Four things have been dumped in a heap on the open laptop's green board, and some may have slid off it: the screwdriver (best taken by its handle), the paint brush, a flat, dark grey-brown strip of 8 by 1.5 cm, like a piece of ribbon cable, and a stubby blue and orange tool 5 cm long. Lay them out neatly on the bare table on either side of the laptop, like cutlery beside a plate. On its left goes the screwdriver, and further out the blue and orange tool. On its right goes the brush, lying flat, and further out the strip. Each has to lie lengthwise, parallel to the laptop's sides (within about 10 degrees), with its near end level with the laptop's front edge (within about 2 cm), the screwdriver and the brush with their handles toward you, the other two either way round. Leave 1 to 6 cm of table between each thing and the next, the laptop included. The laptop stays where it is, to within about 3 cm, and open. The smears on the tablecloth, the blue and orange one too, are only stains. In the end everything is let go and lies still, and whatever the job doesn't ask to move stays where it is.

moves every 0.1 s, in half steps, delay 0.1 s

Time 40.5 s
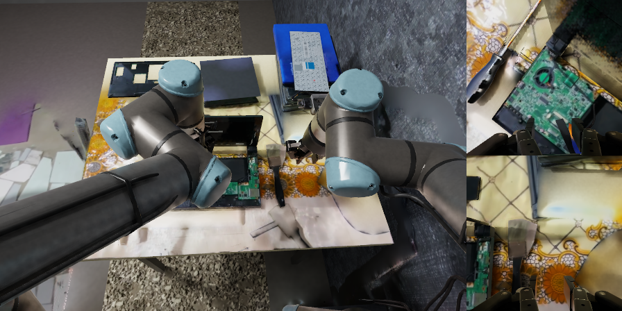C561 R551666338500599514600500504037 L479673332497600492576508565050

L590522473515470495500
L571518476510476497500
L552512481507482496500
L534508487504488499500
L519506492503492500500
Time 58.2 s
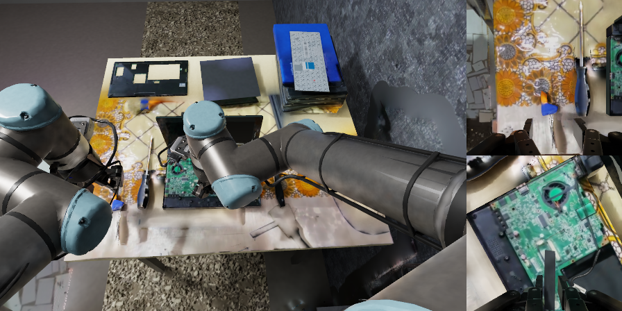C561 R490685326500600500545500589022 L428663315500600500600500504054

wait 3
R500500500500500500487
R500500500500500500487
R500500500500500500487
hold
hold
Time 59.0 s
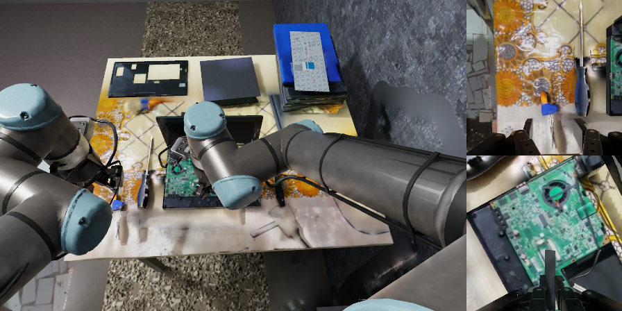C561 R490685326500600500545500589013 L428663315500600500600500504054

R500500500500500500504
R498498501
R500496503
R500496503
R498496501
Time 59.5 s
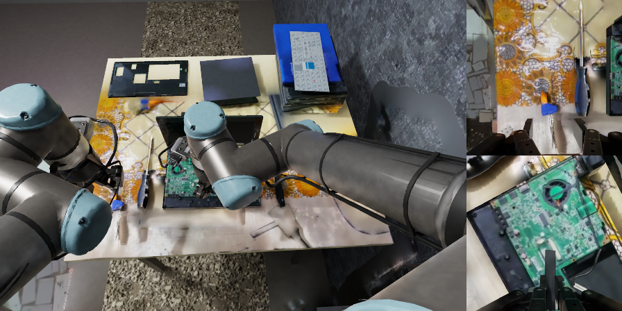C561 R490685326500600500545500589015 L428663315500600500600500504054

R498488501500500500493
R498480501500500500493
R498462501500500500493
R500446503
R515428503501508502500
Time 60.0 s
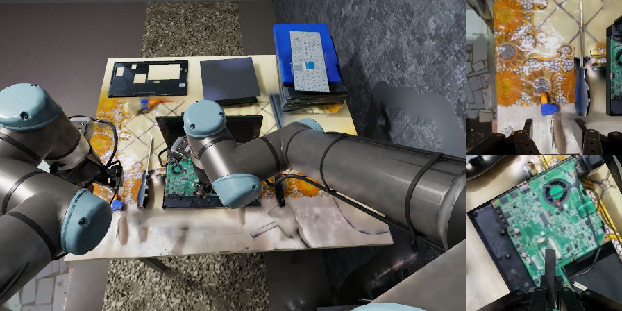C561 R490684325500600500545500589010 L428663315500600500600500504054

R530416501501516502500
R538418502501522502500
R544424502501526502500
R500500500500500500500
R500500500500500500500
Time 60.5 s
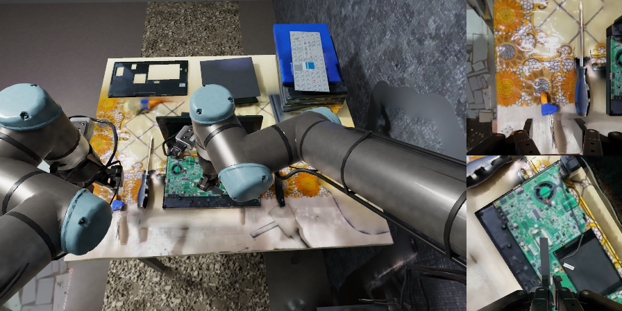C561 R494674325500600500551500586009 L428663315500600500600500504054

R492512499
R493510498
R497504497
hold
hold
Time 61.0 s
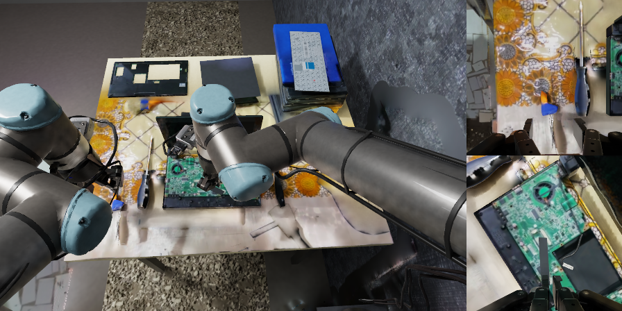C561 R494675325500600500550500586009 L428663315500600500600500504054

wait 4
R496508501500498500511
R494516502500498500511
R491522502500496500511
R490526501500496500511
R490528501
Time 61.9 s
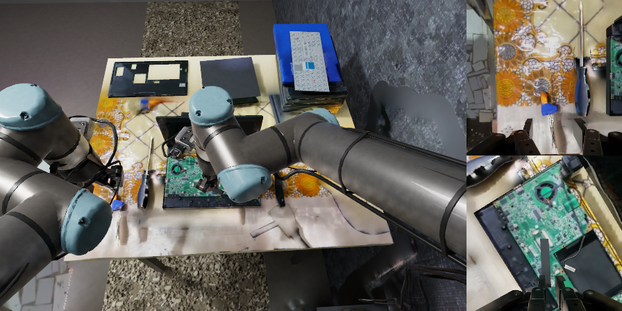C561 R493676325500600500550500587018 L428663315500600500600500504054

R492526499500496500500
R492524499
R493522501500496500500
R493520501
R493520501
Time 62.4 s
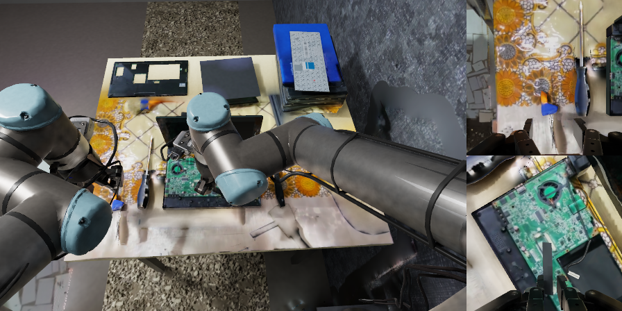C561 R492680325500600500548500588020 L428663315500600500600500504054

R494518500500496500500
R494516500
R496514501
R496512501
R497512500
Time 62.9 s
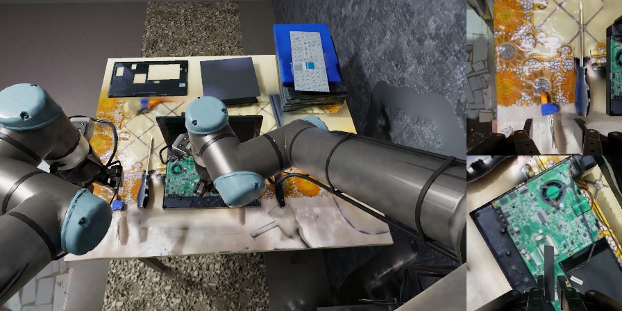C561 R491682325500600500546500589020 L428663315500600500600500504054

R497510500
R497510500
R497510500500498500500
R497510500
R497510500
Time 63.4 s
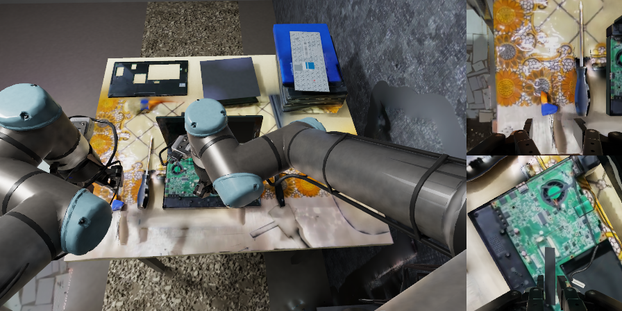C561 R491684325500600500546500589020 L428663315500600500600500504054

R497508500
R497508500
R497508500
R497508500500498500500
R497508500
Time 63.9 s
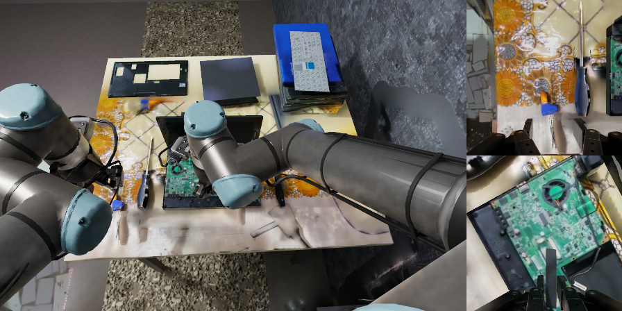C561 R490685325500600500545500589020 L428663315500600500600500504054

R498506501
R498506501
hold
hold
hold
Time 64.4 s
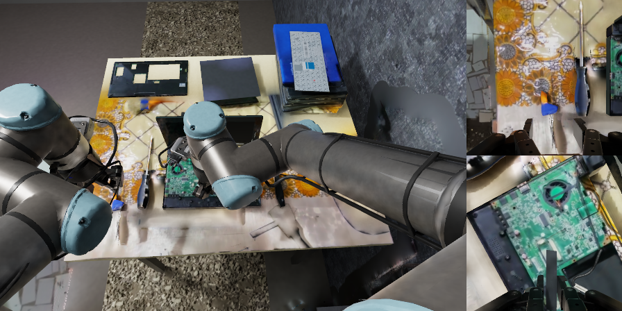C561 R490685325500600500545500589020 L428663315500600500600500504054

hold
hold
hold
hold
hold
R502502499
R502500499
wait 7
R502498499
hold
hold
hold
hold
hold
hold
R500498500500500500493
R500498500500500500493
R500498500500500500493
hold
R500496500
hold
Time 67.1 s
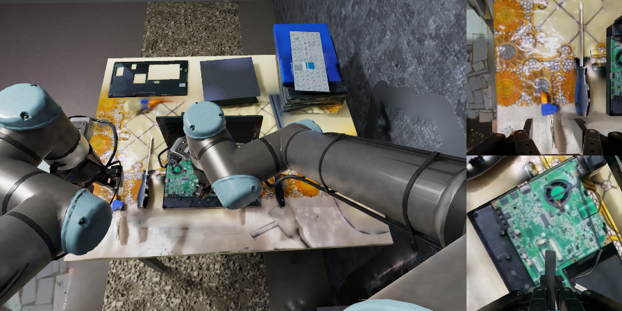C561 R490685325500600500545500590013 L428663315500600500600500504054

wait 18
R500494500
R500490500
R500474503
R500458503
R511434504501506502500
R527416503501514502500
R539414503501520502500
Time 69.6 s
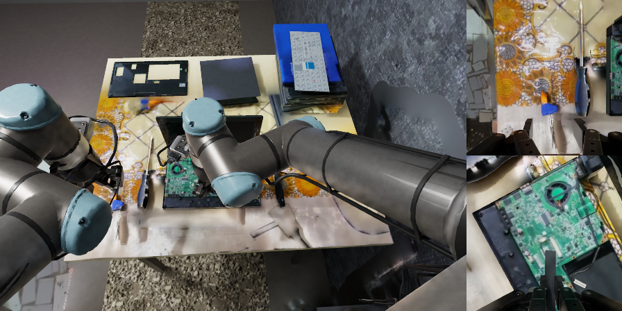C561 R490682325500600499545500589013 L428663315500600500600500504054

R548416504500526500500
R538438504500522500500
R527456503500516500500
R515474503501510502500
R508484503
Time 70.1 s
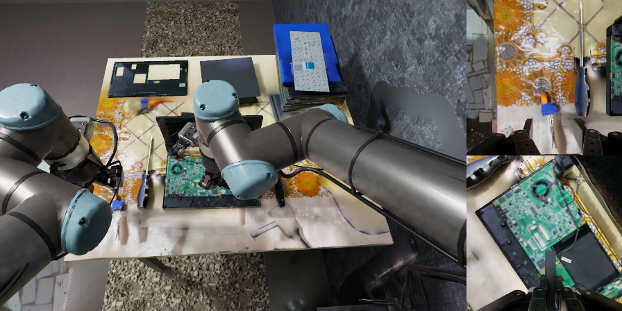C561 R496672325500600499554501584013 L428663315500600500600500504054

R503490503
R501494502
R501496502
hold
hold
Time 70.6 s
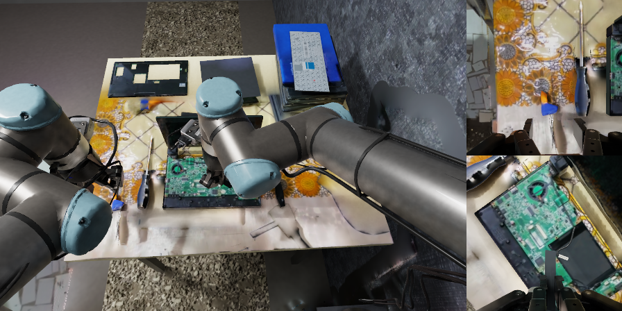C561 R497670325500600500555500583013 L428663315500600500600500504054

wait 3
R517506504499506498500
R563518515499526498500
R628534527499556498500
R696552529500586500500
R749566521500612500500
R708556512500594500500
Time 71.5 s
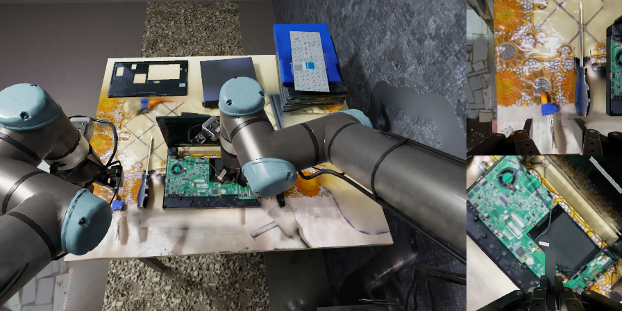C561 R510674328500600499570501571013 L428663315500600500600500504054

R718560493500602500500
R709560474500604500500
R696558461500602500500
R661548460500586500500
R609534467500560500500
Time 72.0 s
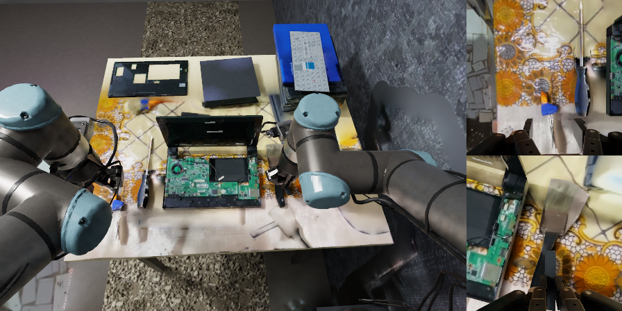C561 R543683327500600500597500525013 L428663315500600500600500504054

R566520478500536500500
R534512487500518500500
R516506494500508500500
R507502496
hold
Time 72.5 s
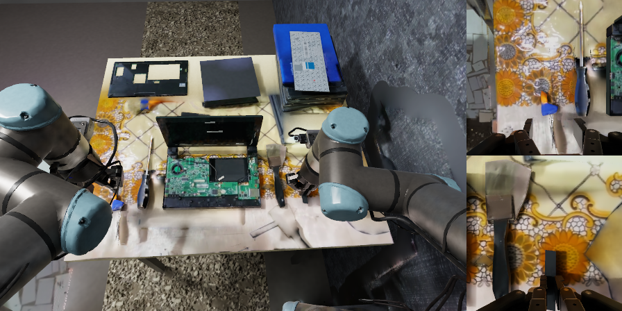C561 R553686324500600500600500505013 L428663315500600500600500504054

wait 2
R498502501
R498506501
R498508501
R497510500
R499512498
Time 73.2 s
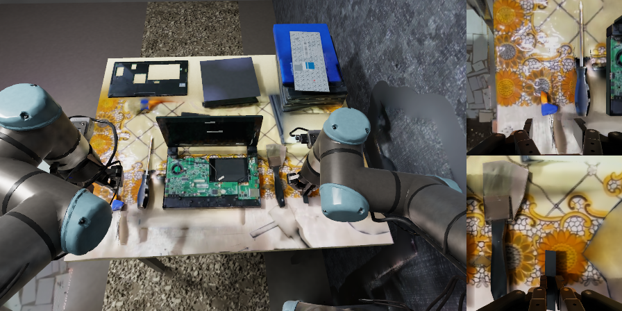C561 R554686324500600500600500504013 L428663315500600500600500504054

R499512498
R499512498
R499512498
R499512498
R499512498
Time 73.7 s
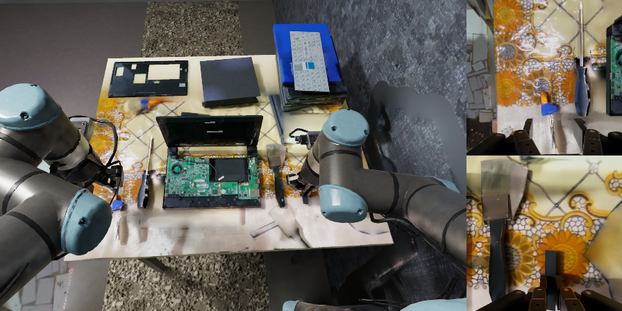C561 R554687324500600500600500504013 L428663315500600500600500504054

R499512498
R499512498
R499512498
R499510498
R499508498
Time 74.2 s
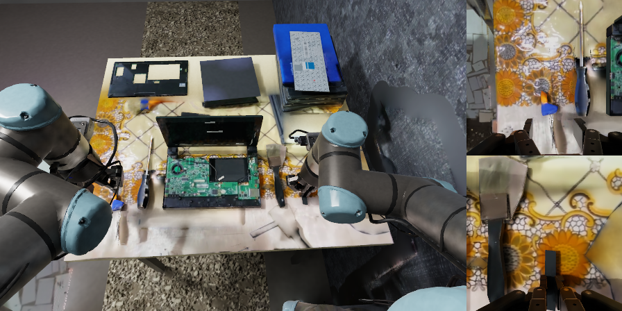C561 R554689324500600500600500504013 L428663315500600500600500504054

R499506498
R499504498
R499504498
hold
hold
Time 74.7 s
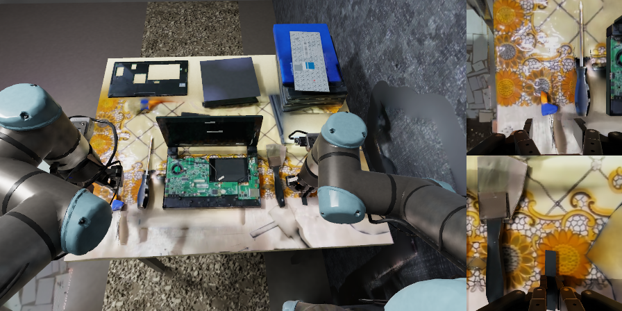C561 R554689324500600500600500504013 L428663315500600500600500504054

R499500498500500500518
R500498500500500500518
R500498500500500500518
R500498500500500500518
R500482500500500500507
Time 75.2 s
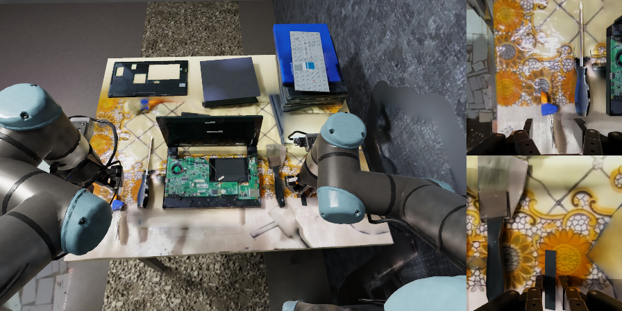C561 R553690324500600500600501504027 L428663315500600500600500504054

R501464502
R500424503
R501386504
R500378503
R500380503
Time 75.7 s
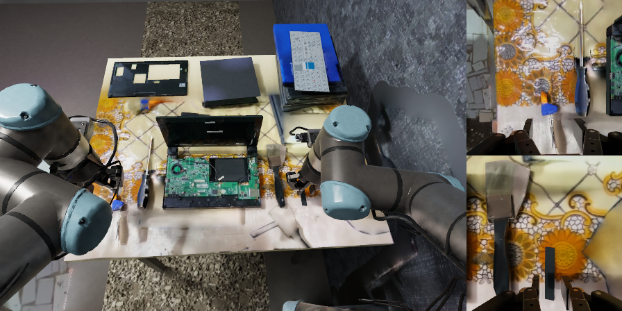C561 R553683324499600499600501504030 L428663315500600500600500504054

R501410502
R501440502
R501466502
R500482503
R500490503
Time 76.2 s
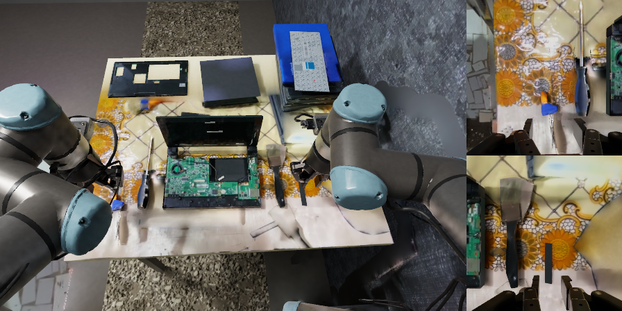C561 R553671324499600499600501504030 L428663315500600500600500504054

R500494503
hold
hold
hold
hold
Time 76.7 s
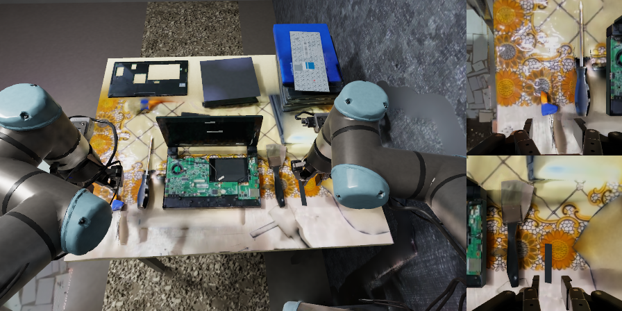C561 R553669324500600500600500504030 L428663315500600500600500504054

hold
hold
hold
hold
hold
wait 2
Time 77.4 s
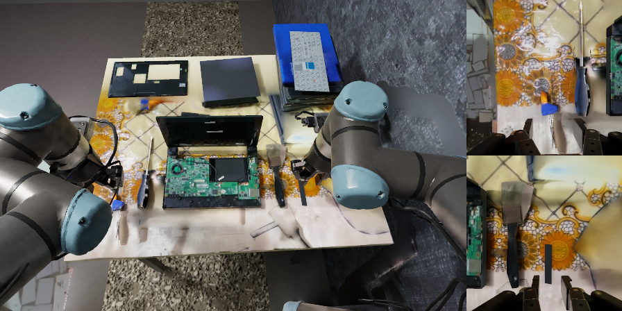C561 R553669324500600500600500504030 L428663315500600500600500504054

hold
hold
hold
hold
hold
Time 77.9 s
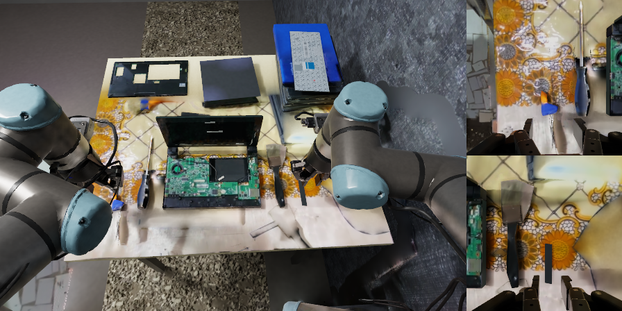C561 R553670324500600500600501504030 L428663315500600500600500504054

hold
hold
hold
hold
hold
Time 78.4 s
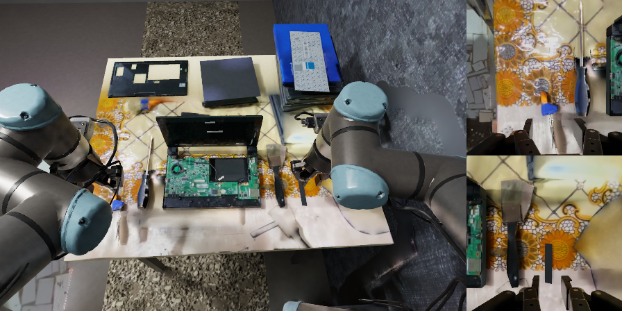C561 R553670324499600500600501504030 L428663315500600500600500504054

done
